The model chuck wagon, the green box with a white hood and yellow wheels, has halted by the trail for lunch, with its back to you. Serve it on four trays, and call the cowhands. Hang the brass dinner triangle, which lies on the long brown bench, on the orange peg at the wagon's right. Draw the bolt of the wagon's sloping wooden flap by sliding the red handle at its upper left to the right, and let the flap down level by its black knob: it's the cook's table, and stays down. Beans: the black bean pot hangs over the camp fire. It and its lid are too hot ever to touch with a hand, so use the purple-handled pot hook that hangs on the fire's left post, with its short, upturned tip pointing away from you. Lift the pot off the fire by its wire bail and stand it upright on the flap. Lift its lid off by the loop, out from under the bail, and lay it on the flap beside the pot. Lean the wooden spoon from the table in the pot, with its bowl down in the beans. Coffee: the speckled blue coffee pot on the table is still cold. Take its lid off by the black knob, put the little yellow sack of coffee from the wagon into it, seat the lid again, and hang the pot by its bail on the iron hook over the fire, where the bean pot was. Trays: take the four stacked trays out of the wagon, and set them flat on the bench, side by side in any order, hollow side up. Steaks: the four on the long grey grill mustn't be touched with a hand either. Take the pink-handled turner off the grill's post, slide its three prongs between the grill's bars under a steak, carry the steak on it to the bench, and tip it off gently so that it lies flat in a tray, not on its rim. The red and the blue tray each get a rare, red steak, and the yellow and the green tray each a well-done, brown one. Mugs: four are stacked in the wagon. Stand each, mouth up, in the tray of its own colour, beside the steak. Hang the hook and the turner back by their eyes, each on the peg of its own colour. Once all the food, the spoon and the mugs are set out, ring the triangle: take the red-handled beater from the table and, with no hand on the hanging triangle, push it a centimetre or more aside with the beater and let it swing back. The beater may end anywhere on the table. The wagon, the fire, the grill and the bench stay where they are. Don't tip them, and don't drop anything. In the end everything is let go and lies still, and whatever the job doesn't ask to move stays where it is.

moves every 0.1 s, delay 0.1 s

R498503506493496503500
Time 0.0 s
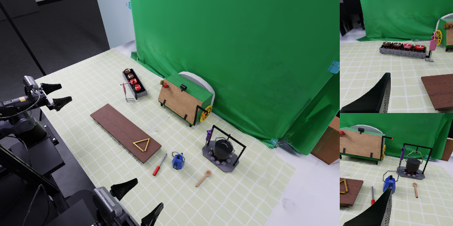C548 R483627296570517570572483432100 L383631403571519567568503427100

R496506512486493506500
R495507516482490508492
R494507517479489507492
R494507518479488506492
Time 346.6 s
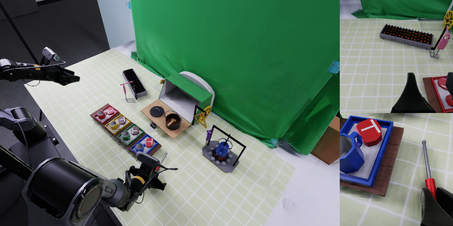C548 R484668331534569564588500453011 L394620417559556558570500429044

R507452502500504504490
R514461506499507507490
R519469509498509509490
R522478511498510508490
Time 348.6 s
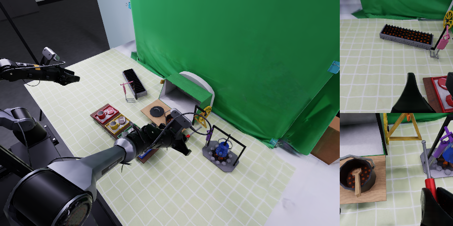C548 R513640348554570546563502422011 L394620417559556558570500429044

R511498501499503498490
R511498501499503498490
R509498500
R507499498
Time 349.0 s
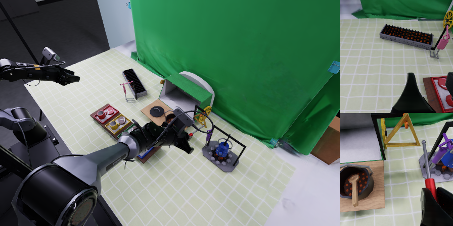C548 R515640350556570545562501421011 L394620417559556558570500429044

R505499497
R504500497
R503499497
R503500497
R502499498
R501500498
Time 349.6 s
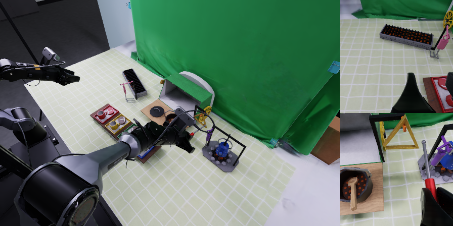C548 R516640350557569544561501421011 L394620417559556558570500429044

hold
hold
hold
hold
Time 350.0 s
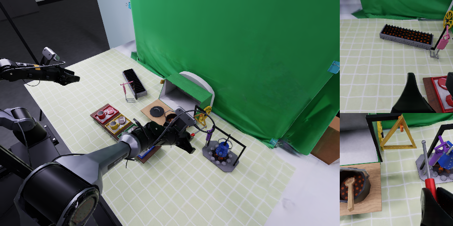C548 R517640349557569543560500420011 L394620417559556558570500429044

hold
R504500504
R508500507
R511499510
R511499511
R511499512
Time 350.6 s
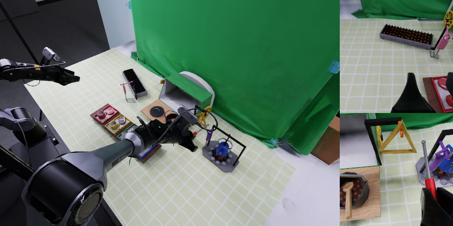C548 R519640351558569543560499420011 L394620417559556558570500429044

R511499512
R502500513
R495501513
R490501513
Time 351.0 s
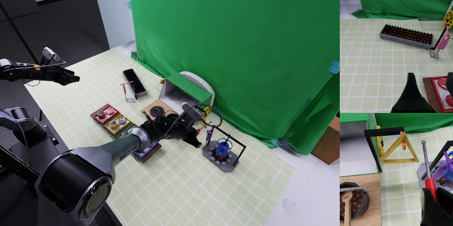C548 R522640355558570543560499420011 L394620417559556558570500429044

R490500511
R491499510
R492499509
R491500509
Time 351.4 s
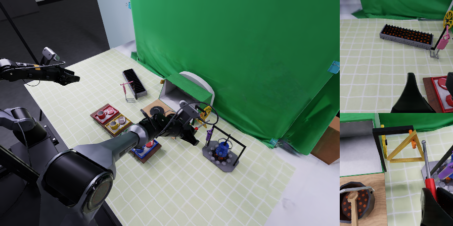C548 R520640357558570542560499420011 L394620417559556558570500429044

R491500510
R491500510
R491499509
R493499507
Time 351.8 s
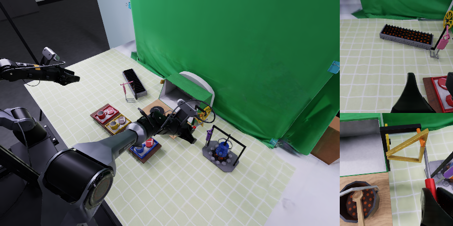C548 R519640359558570542560499420011 L394620417559556558570500429044

R495498506
R496499505
R496498505
R496499504
R496499504
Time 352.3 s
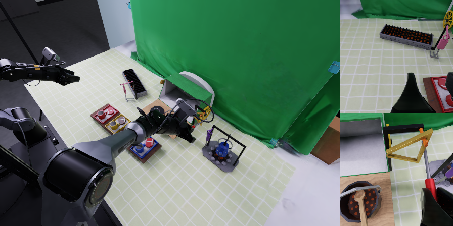C548 R518640360558570542559499420011 L394620417559556558570500429044

R497499504
R498499503
R499499502
hold
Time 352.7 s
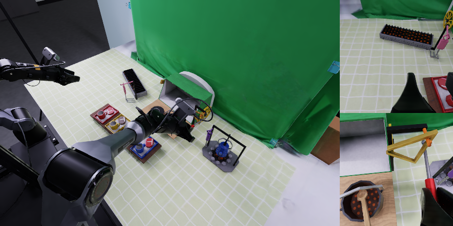C548 R517640360558570542560499420011 L394620417559556558570500429044

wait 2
R505499494
R511499488
R515499483
R518499477
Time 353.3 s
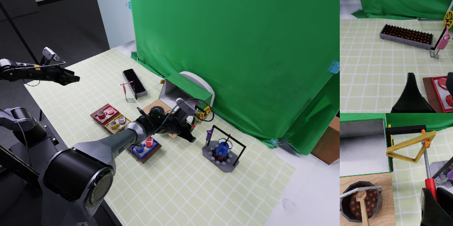C548 R519640359558570543560499420011 L394620417559556558570500429044

R500500474
R482501472
R471503470500500502490
R467504471500498502490
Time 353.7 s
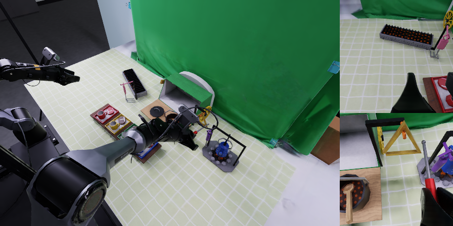C548 R518640351557570543560499420012 L394620417559556558570500429044

R472511474501494505490
R478517476501491508490
R483521480502489509490
R487522480503490508490
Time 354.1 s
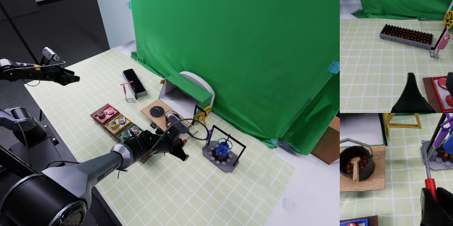C548 R509644344550573547566503425012 L394620417559556558570500429044

R489522481504492504490
R490520482505492501490
R490520483504493498490
R490519483503494496490
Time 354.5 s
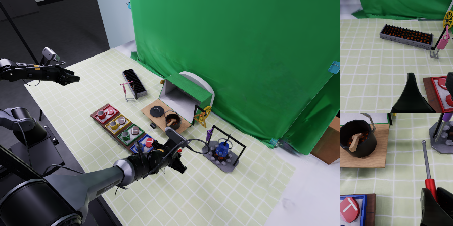C548 R504652338540574554573509433012 L394620417559556558570500429044

R491521483502496492490
R493524482500497490490
R497517486500499492490
R498518491499499494490
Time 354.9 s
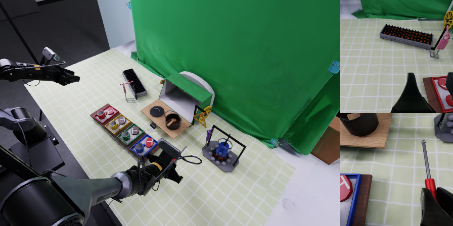C548 R500659333541571557578506438011 L394620417559556558570500429044

R499519494499499496490
R499521494498499496490
R499516494499500497490
R499513496
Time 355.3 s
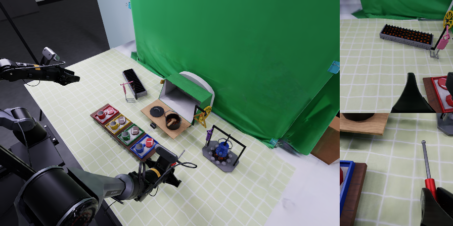C548 R500664332543570557579501439011 L394620417559556558570500429044

R500511496
R500511496
R500512496
R499511496
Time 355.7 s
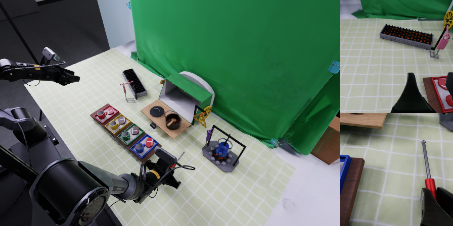C548 R500668332544569558580500439012 L394620417559556558570500429044

R499511496
R499510495
R500507495
R500504495
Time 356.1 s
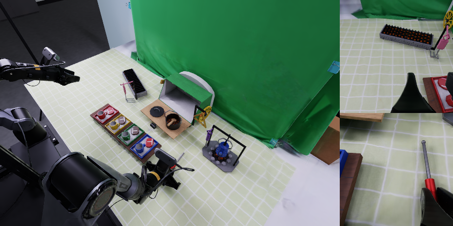C548 R500670332544569558580500440012 L394620417559556558570500429044

R500503495
R499503495
R500502495
R500502494
R500502495
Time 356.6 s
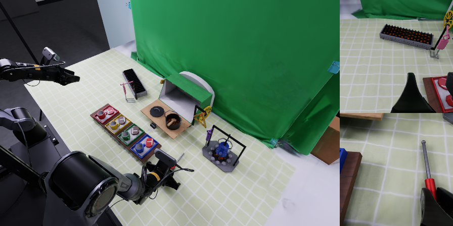C548 R499671332544569558580500440012 L394620417559556558570500429044

R500501497
hold
hold
hold
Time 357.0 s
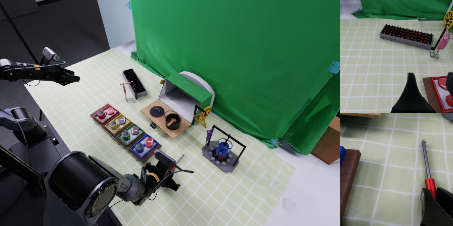C548 R499671331544569557579500439012 L394620417559556558570500429044

hold
R500500500500499500514
R500500500500499500514
R500500500500500500511
hold
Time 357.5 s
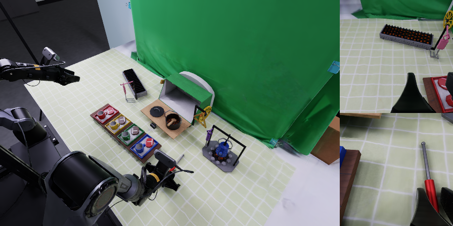C548 R499671331544569557579500439024 L394620417559556558570500429044

hold
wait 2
R496484493
R491468487498500500500
R488456483
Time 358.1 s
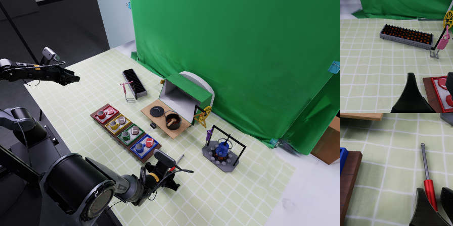C548 R499668330544569558580500439024 L394620417559556558570500429044

R486453480499500501500
R488470486
R492487492
R496498496
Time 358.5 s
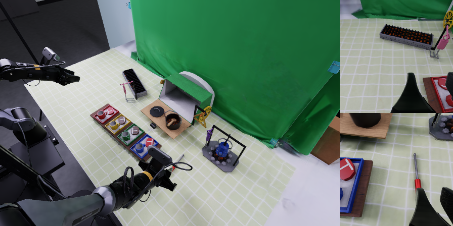C548 R496655326544568558579500439024 L394620417559556558570500429044

R498499498
hold
hold
hold
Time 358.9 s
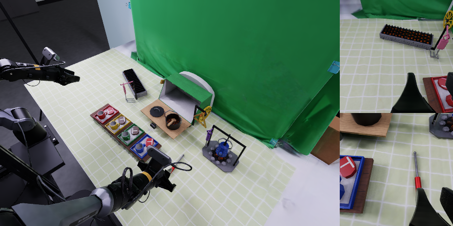C548 R495654325544569557579500439024 L394620417559556558570500429044

hold
hold
hold
hold
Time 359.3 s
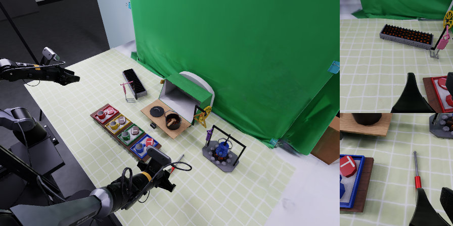C548 R495654325544569557580500439024 L394620417559556558570500429044

hold
hold
hold
hold
